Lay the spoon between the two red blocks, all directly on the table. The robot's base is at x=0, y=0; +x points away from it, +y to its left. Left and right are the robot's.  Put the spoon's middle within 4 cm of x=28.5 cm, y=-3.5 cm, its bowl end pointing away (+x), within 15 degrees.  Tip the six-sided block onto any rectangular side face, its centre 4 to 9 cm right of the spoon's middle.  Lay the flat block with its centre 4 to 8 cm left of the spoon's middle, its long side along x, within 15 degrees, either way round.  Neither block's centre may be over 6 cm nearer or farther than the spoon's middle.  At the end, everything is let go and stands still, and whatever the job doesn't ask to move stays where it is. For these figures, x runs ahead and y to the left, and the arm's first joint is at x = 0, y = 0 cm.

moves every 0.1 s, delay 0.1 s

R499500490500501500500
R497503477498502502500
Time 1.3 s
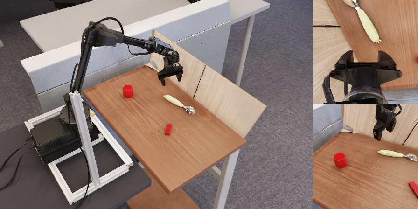C542 R512685492508597521404513475052

R495503457496508504500
R497502437495514505500
R497501426493519505500
R497501422491521506500
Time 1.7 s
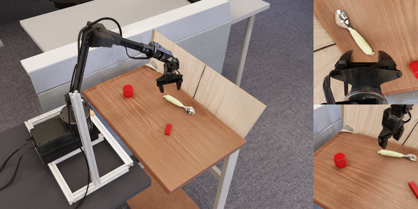C542 R512686474506599515401508489052

R494505424491521506500
R494509427492520505500
R494520444494515505500
R494529461496511504500
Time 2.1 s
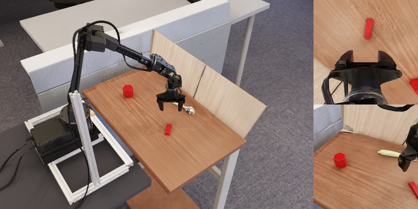C542 R511688449504600504401503514052

R494528478497507503500
R493525488498504504500
R494515493499501502500
R494508495
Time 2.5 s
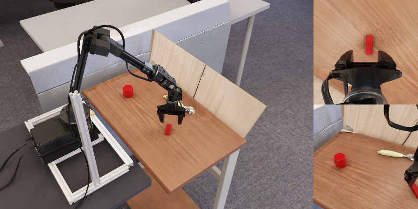C542 R511695446503600502402502519052

R495505495
R495504495
R496504495
R496504495
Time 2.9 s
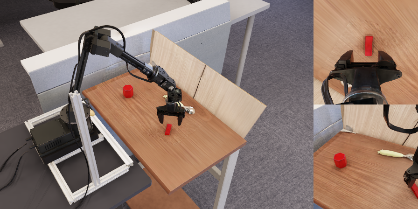C542 R511695445503600502402502519052

R497503495
R498502497
hold
hold
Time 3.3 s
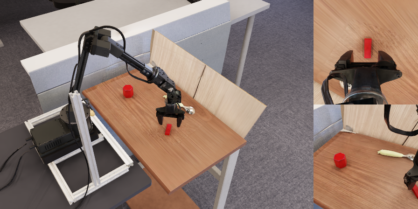C542 R510696444502600501402501520052

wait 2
R499503499
R497506498
R496507497
R497507498
R499507499
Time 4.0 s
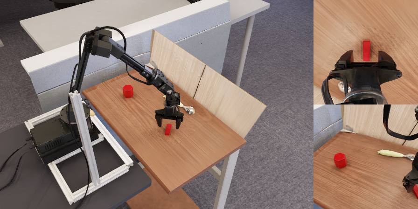C542 R509698443502600501402502520052

R500506499
R499507500
R499507501
R499506501
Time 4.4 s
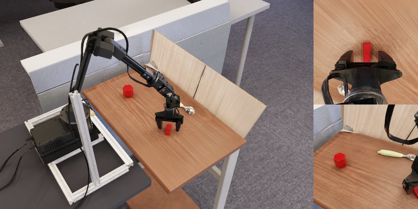C542 R509701443502600501402502520052

R499506500
R499507500
R499506500
R500500500
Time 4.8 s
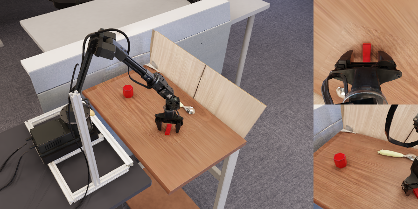C542 R509702443502600501402502520052

R500500500
R499501500
R499500501
R498499500
R498498501
hold
R498499500500500501460
R499498500500500500460
R499498501500500500462
R499499500500500500481
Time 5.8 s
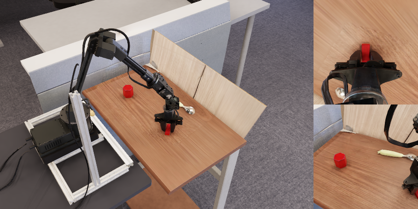C542 R509702443502600501402501520015

R500499500500500500486
R500500500500500500486
R500500500500500500486
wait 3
R499490501500501500490
R499481502
R490476521500509500490
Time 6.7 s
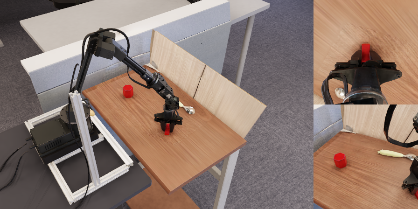C542 R507698443500600501403500525015

R483474540500517499490
R476484555500520499490
R474492563500522499490
R472497563500522500490
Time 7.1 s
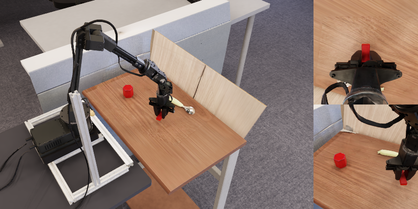C542 R500694459500600501417499556015

R471498563500522500490
R472501561500518500490
R472504559500514500490
R479514542500508500490
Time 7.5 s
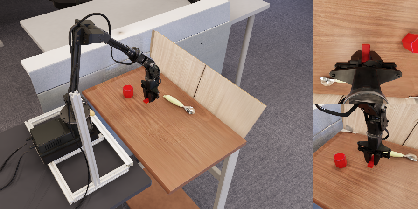C542 R489693480500600501442499581015

R487523527500502500490
R494522513
R497516506
R500507505
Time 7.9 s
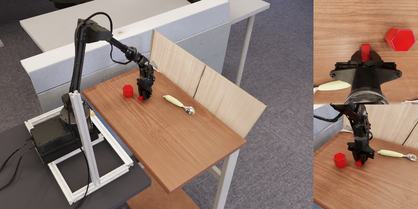C542 R486701486499600500443500582015

R500503504
R500501504
R500500504
R500500504
R500501504
R500500504
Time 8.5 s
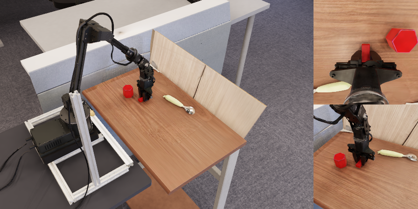C542 R486701486499600499443500582015

R500500502
hold
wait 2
R501499501501500500538
R500499501501500500538
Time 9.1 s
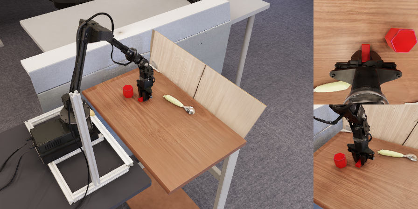C542 R486701487499600500443499582022

R501490500500502500530
R502480499500504500510
R518478496500523499500
R533480492500541499500
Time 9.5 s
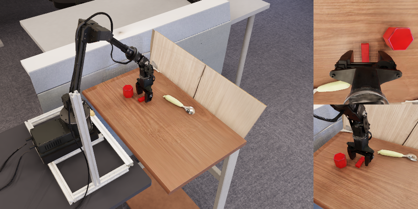C542 R489696488499600501462499592051

R538488490500547499500
R539496485500551500500
R536501485499550501500
R534503484499548502500
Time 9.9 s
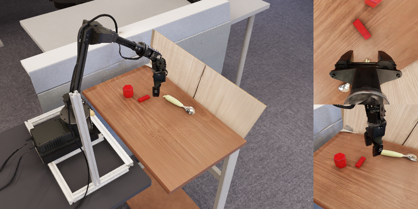C542 R502693486502600503524497597051

R532503485499540502500
R531503486499533501500
R523506488499522501500
R515508489499513502500
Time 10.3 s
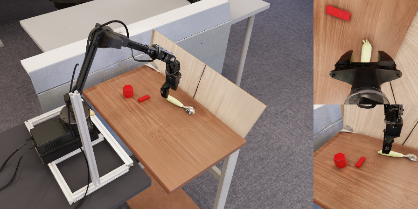C542 R514694484503600503565496576051

R507505491499507502500
R503502493499503502500
R501500495
R500501495
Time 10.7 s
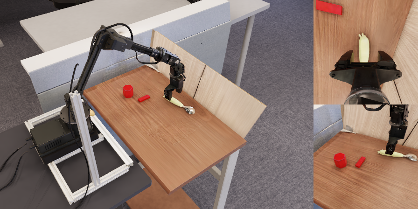C542 R516695483502600502569497573051

R500500495
R500500494
R500501496
R500500498
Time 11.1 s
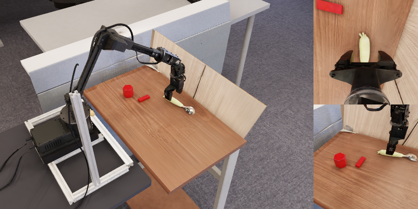C542 R516695482501600502569498572051

hold
hold
hold
R501508499
R501517499
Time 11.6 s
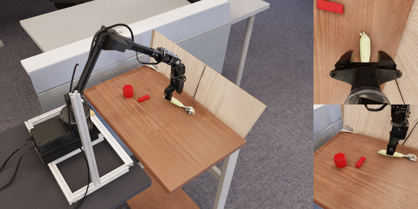C542 R515697482500600501569499572051

R501518499
R500516499
R501508500
R501503500
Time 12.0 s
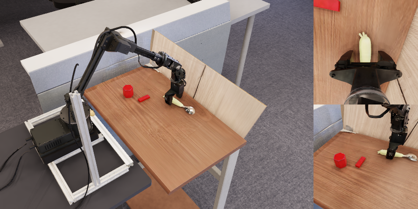C542 R516701482499600501570500572051

hold
hold
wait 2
R500501500500500499460
R500500501500499499460
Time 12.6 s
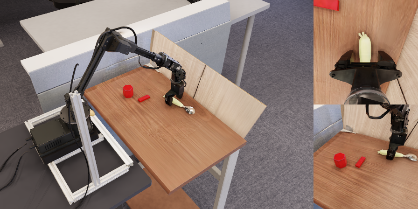C542 R516701482500600501570499572031

R500500500500500499462
R500500500500500500477
R500500499500500500477
R500500500500500500477
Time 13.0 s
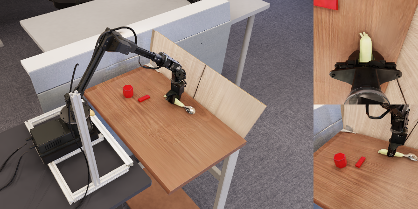C542 R516700481500600501568499573024

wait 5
R498489500500497499490
R497478499500494500490
R479478493499473501490
R465476490500455499490
R458484488500449499490
R461491490501448499490
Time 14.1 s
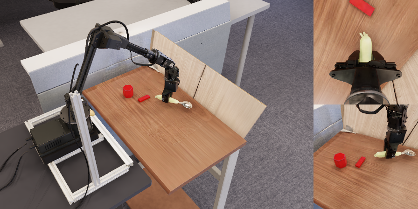C542 R506694476500600501523500597024

R461497491500450500490
R461500492500453499490
R469510495501465499490
R477519496501477500490
